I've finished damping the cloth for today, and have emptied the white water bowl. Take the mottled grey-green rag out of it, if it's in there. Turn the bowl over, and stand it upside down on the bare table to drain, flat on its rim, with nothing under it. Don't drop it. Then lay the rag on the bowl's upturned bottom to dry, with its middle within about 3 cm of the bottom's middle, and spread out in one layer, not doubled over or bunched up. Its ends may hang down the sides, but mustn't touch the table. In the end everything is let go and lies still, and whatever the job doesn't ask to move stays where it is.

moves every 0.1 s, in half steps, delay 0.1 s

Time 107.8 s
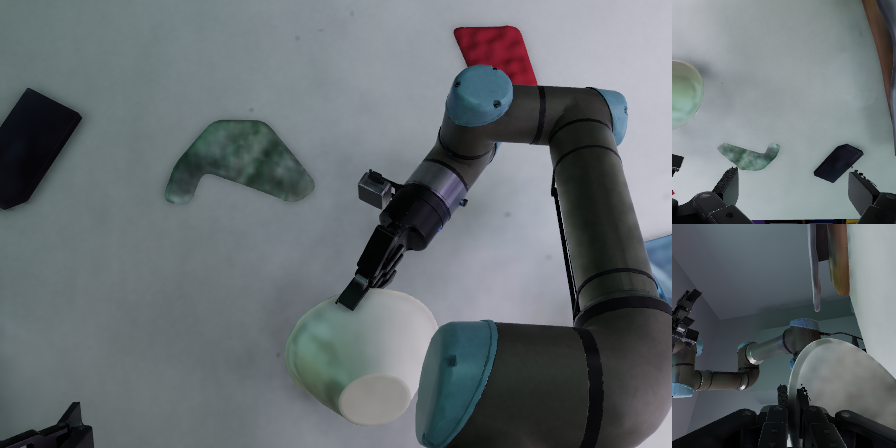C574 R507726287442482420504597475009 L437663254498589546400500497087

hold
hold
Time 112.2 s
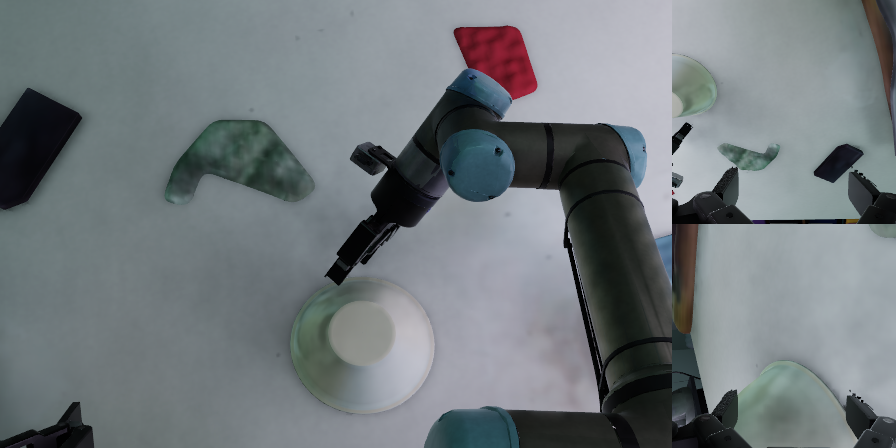C574 R507754303447562442541579546087 L437663254498589546400500497087

R508506505
R500504498
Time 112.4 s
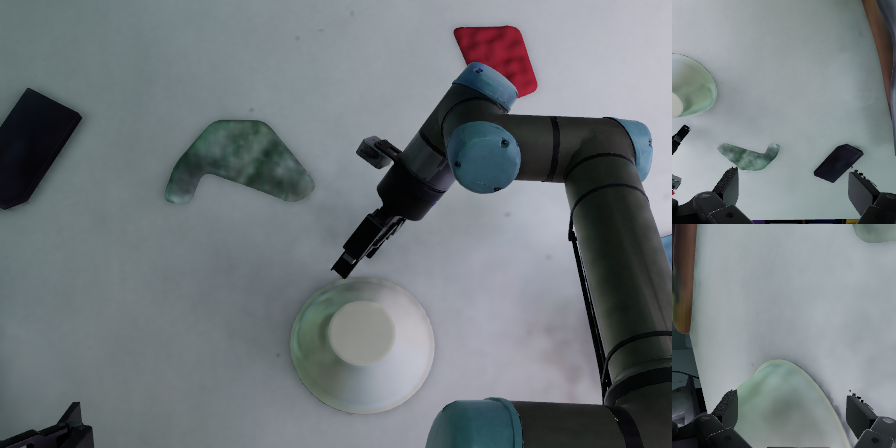C574 R508754304447562442541579546087 L437663254498589546400500497087

R500504498
R500504498
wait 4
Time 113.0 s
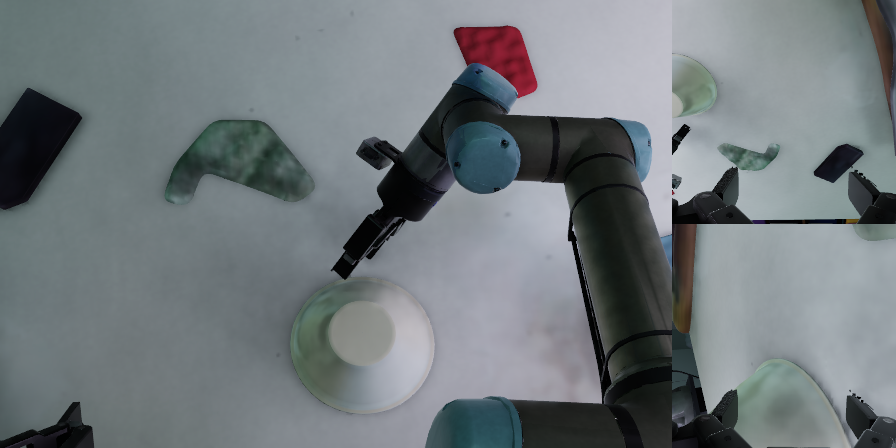C574 R508754304447562442541579546087 L437663254498589546400500497087

hold
R509482511 L507524529496488498500
R518466522 L515546558490474497500
R536446529502502500500 L526574593484458497491
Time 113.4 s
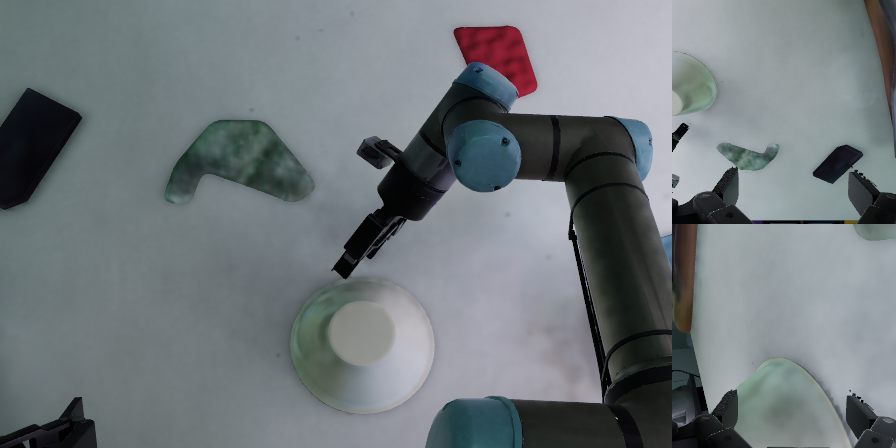C574 R510751306447562441541579546087 L438667258496590543400501490087

R546440528504504500500 L529582603482454496491
R570428498510512503500 L532588613482450494487
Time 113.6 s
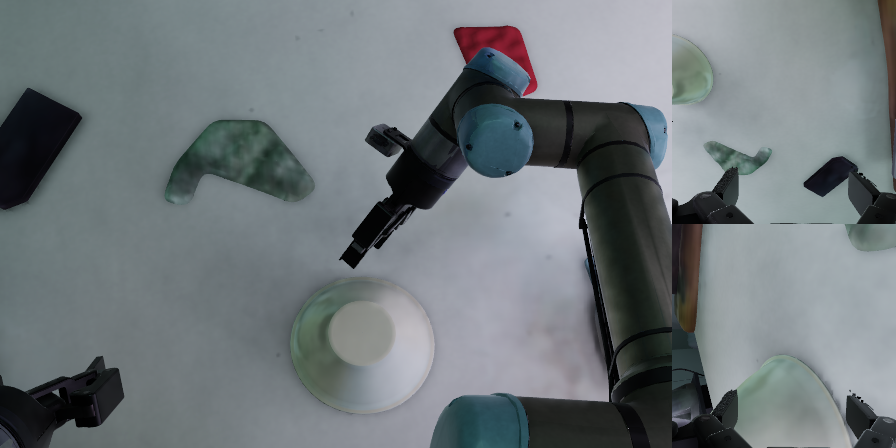C574 R513747308447562442541579546087 L441674268491593537403501475079

R589422472516520505500 L530588613482450494495
R607420445519528508500 L532588613482450494490
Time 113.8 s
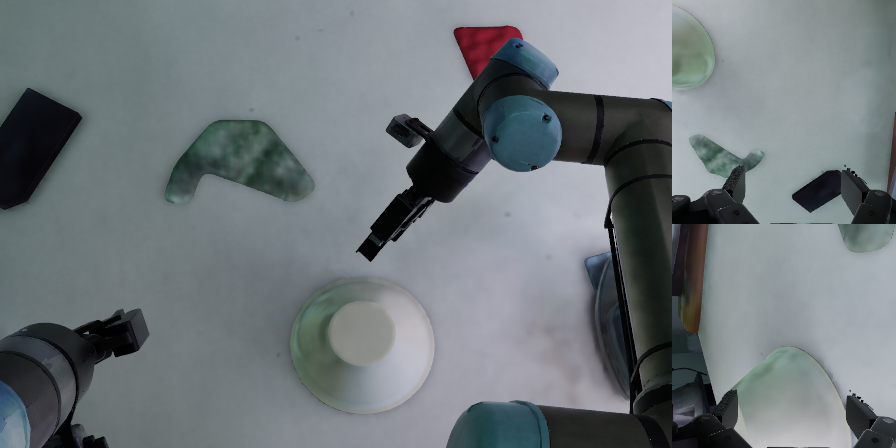C574 R521740306443563448543577547087 L444682278488595530408501460075

R609420443519528508500 L532588611482450494494
R612420440519528508500 L532590611482450494489
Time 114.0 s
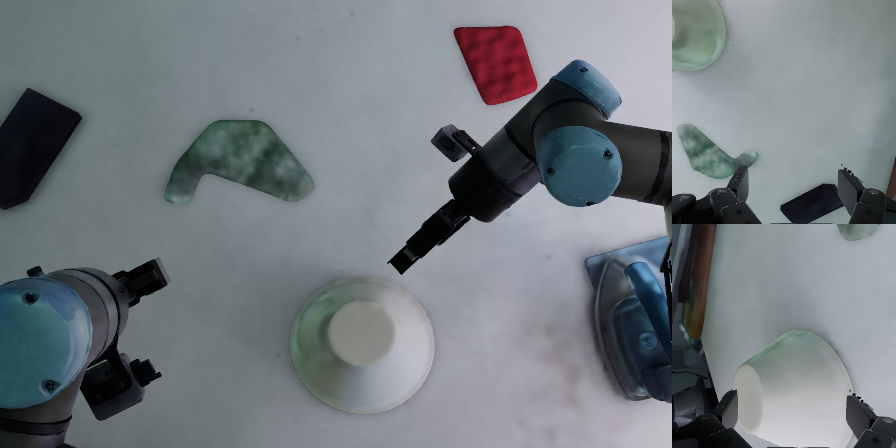C574 R531733300437564457545576547087 L447691288485596522416499446069

R612420440520528506500 L530590611482450494494
R614420438520530506500 L530590611482450494490
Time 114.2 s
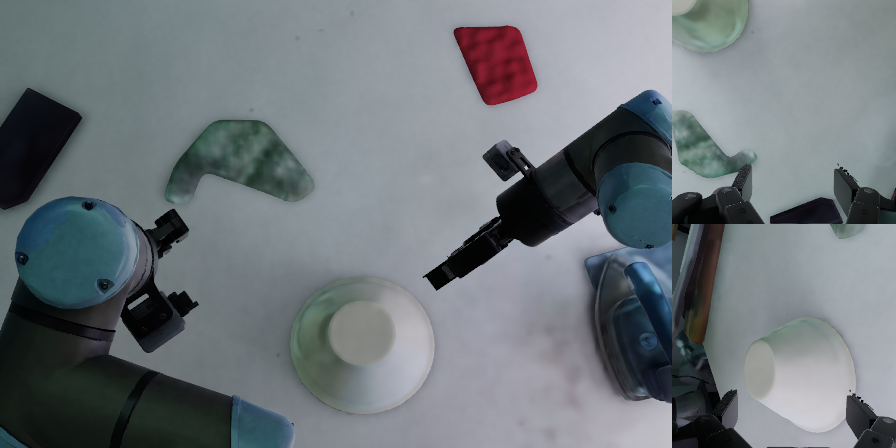C574 R542726295432565467547574548087 L450699299484598514425497434064

R614420438520530506500 L530590611480450494495
R612422438521530508500 L532590611480450494490
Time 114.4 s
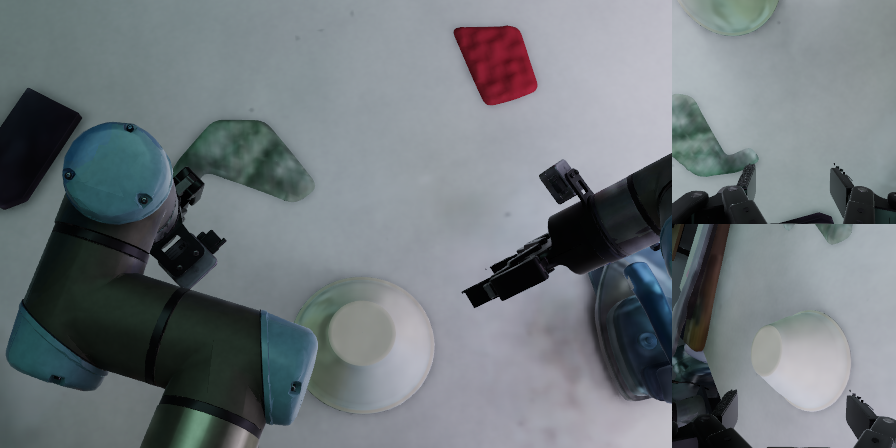C574 R552719289428565477551572547087 L453707309484599506437494423059

R612422438521528508500 L532590611480450494494
R612422438521528508500 L532590611482450494490
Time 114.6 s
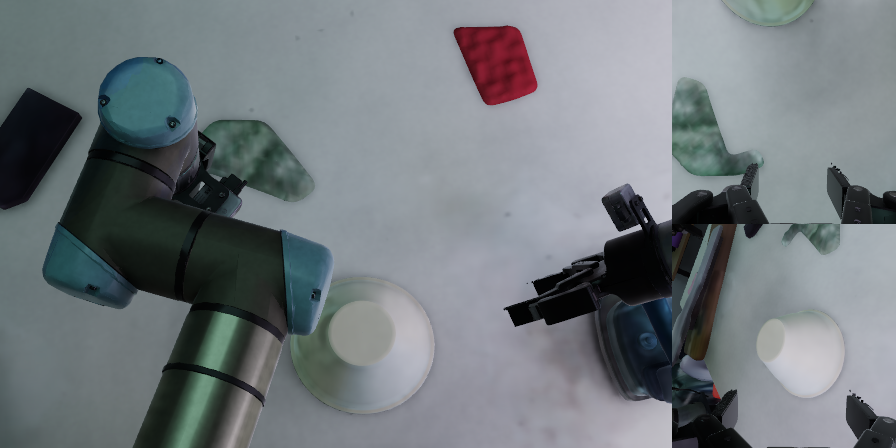C574 R562712283424565489553570547087 L456715319486599497450490414053

R612422438519528508500 L530592611482450494495
R589438450516524505500 L530592611482450494490
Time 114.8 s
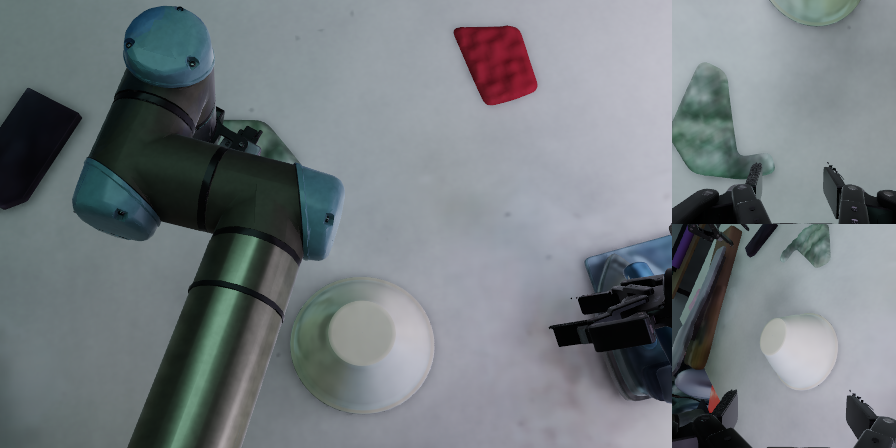C574 R573705277422563499555569547087 L459723329489599490464486408049

R567452464512518503500 L532592611480450494494
R532476483506508503500 L531590609480450494490
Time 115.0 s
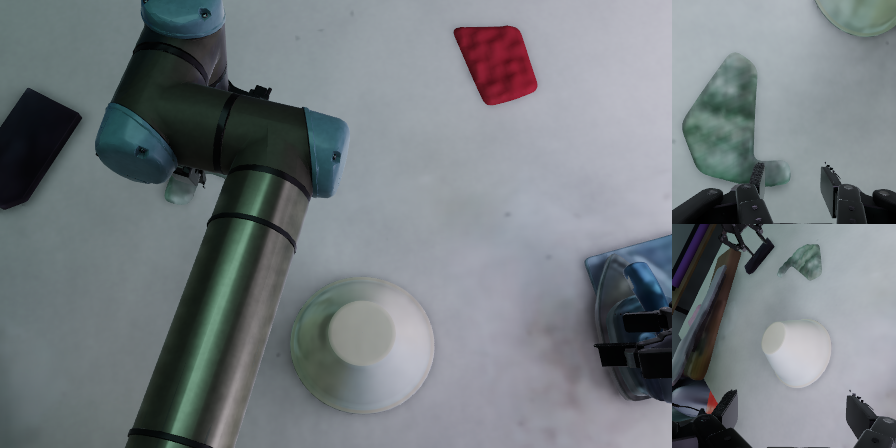C574 R580700274422562507557568546087 L462731340493598482479481404043

R513488493 L531590605482452496495
L520586588488464497494
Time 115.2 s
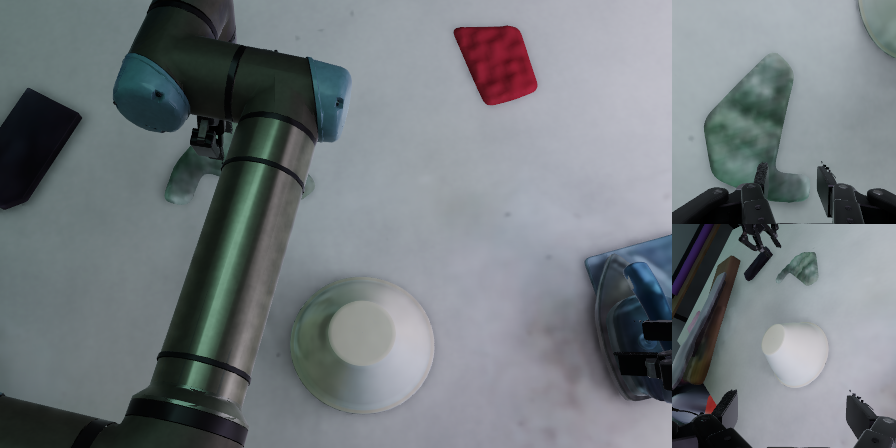C574 R581699272421561508557568546087 L465739350498597476494476403039

L514584573492478497500
L503580554496490500500
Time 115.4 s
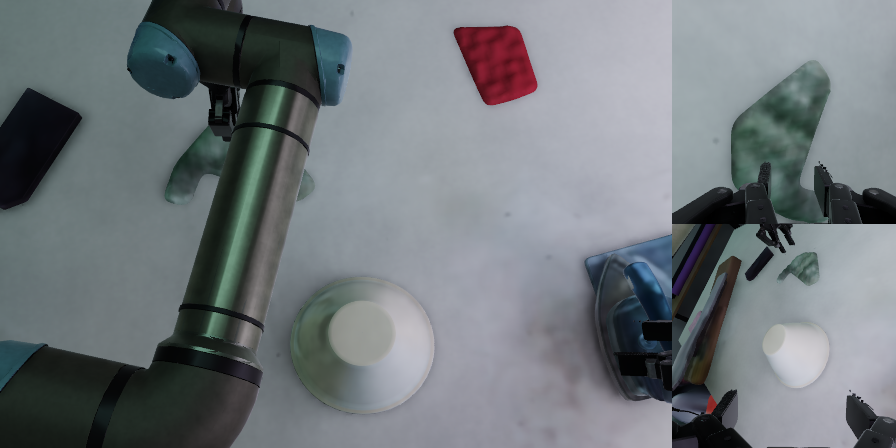C574 R581699273421561508557568546087 L466747357500596473501473404037

L500578546
L497562532
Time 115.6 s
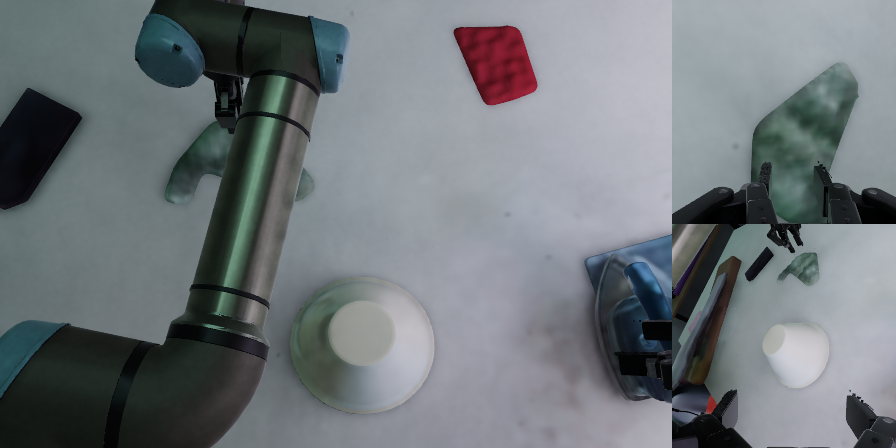C574 R581699273421561508557568546087 L467754361501596472503472404037

L498546524
L497524512
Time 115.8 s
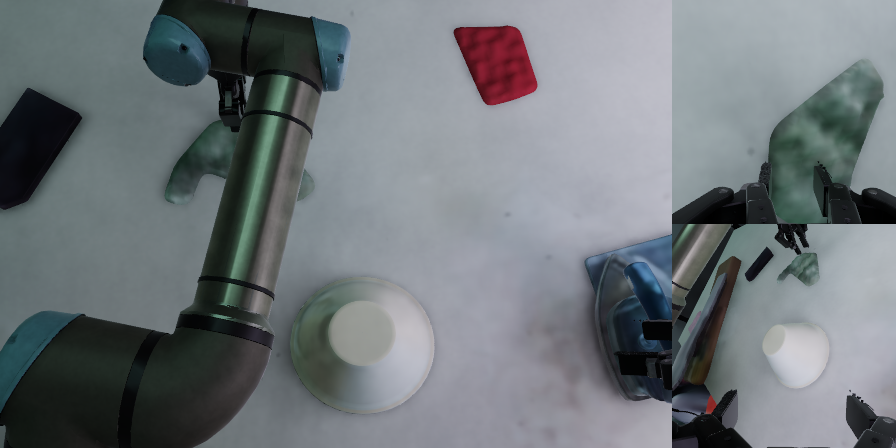C574 R581699273421561508557568546087 L467758364501596472503472404037

L498512504
hold
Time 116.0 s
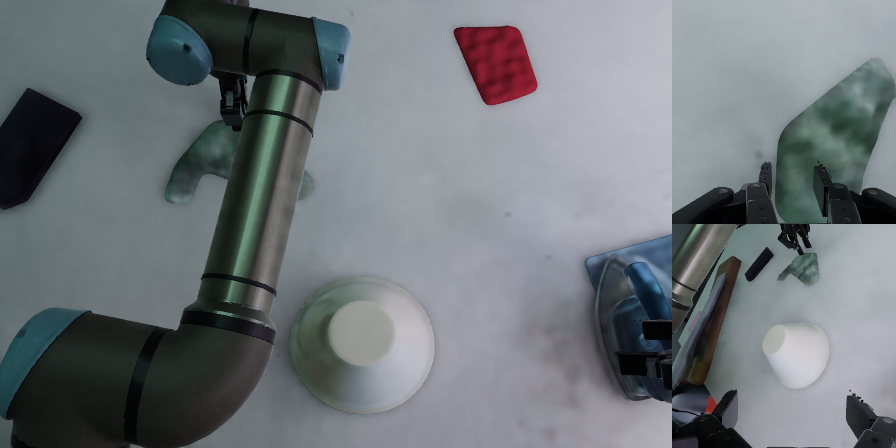C574 R581699273421561508557568546087 L466759364501596472503472404037

hold
hold
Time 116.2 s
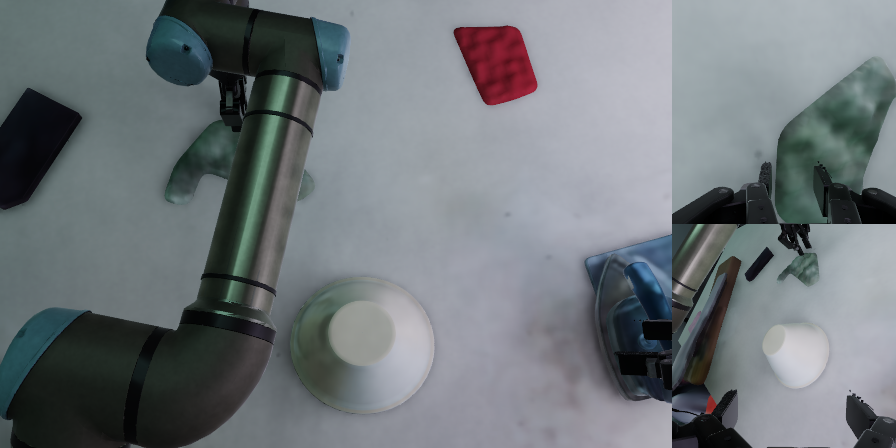C574 R581699273421561508558568546087 L466760364501596472503472404037

hold
L498502500
L498504500
L498504500
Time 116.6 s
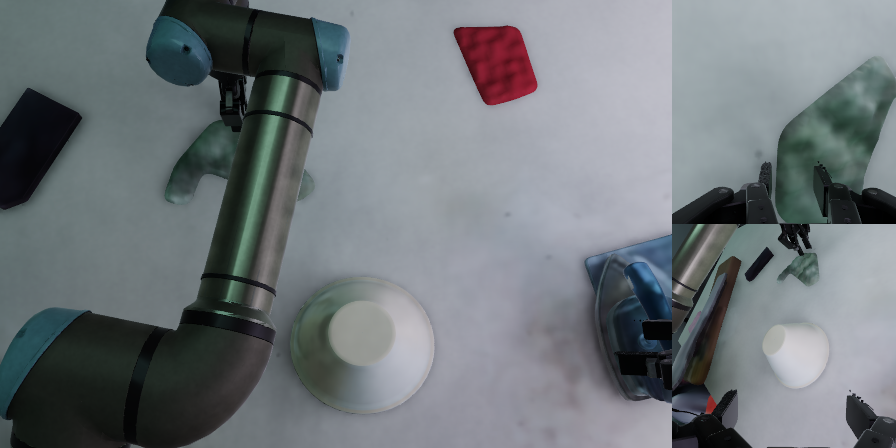C574 R581699273421561508558568546087 L466760364501596472503472404037

L498502500
L498504498
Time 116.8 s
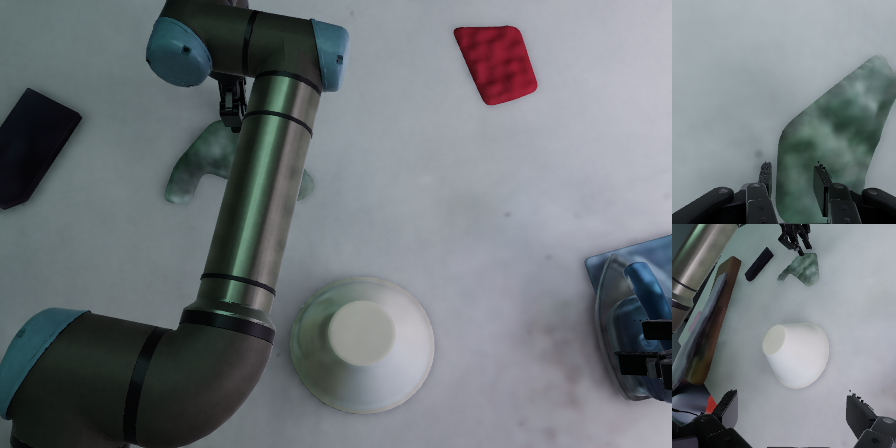C574 R581699273421561508558568546087 L466761364501596472503472404037

L498502498
L498500500
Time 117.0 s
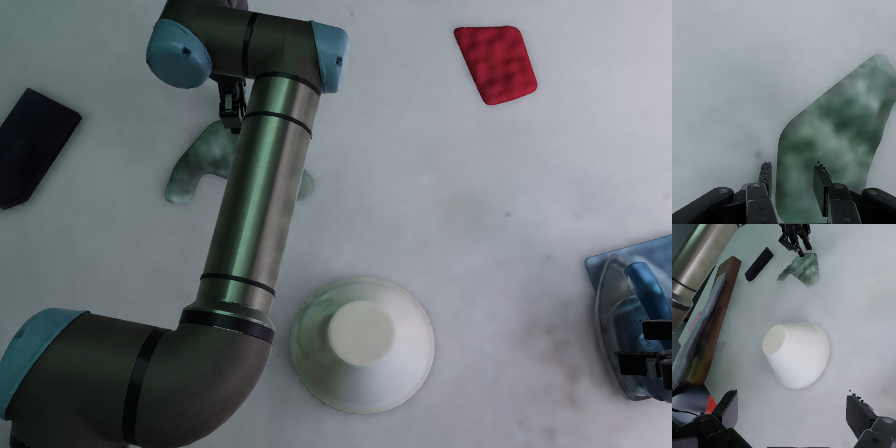C574 R581699273421561508558568546087 L466761364501596472503472404037

L498500500500502498500
L498502500
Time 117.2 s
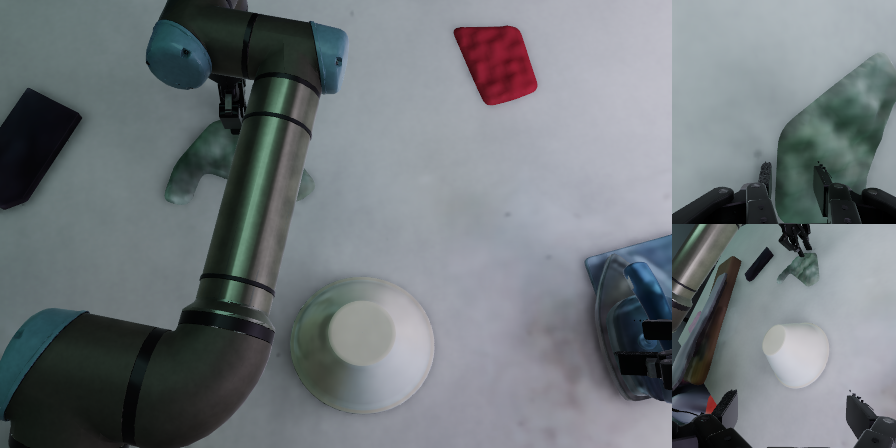C574 R581699273421561508558568546087 L466761364501596472503472404037

L500504498
L500502500
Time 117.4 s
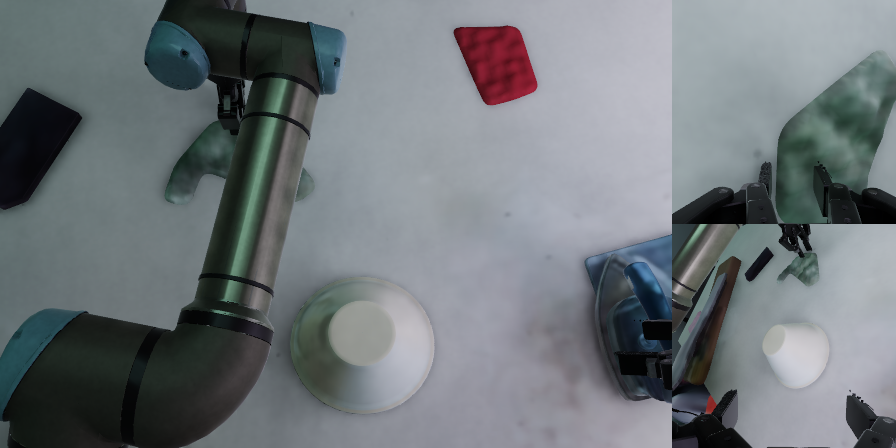C574 R581699273421561508558568546087 L466762364501596472502472404037

L500502500
L500502500
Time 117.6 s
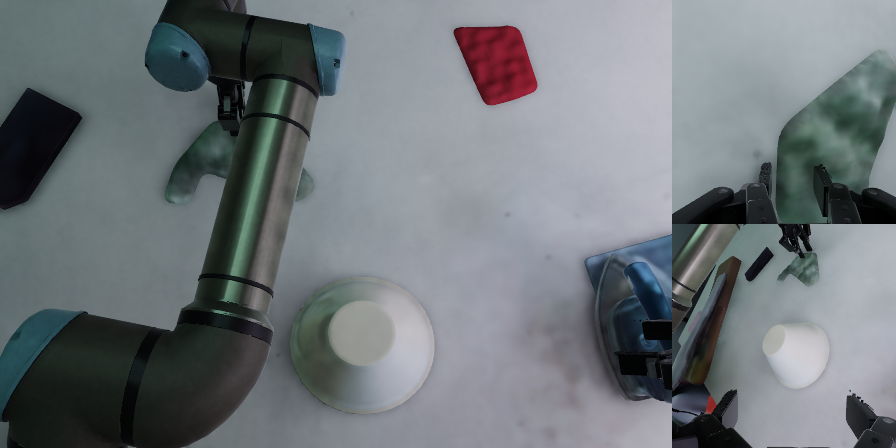C574 R581699273421561508558568546087 L466762364501596472502472404037

L500504500
hold
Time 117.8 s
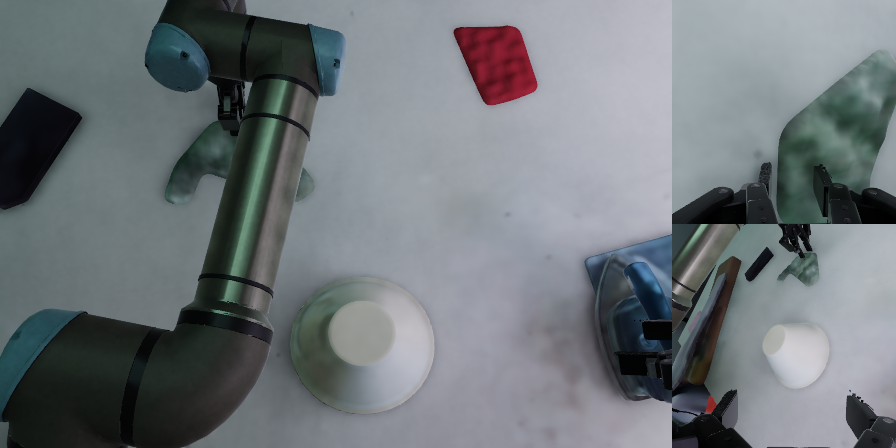C574 R581699273421561508558568546087 L465763364501596472502472404037

L500500500
L500502500
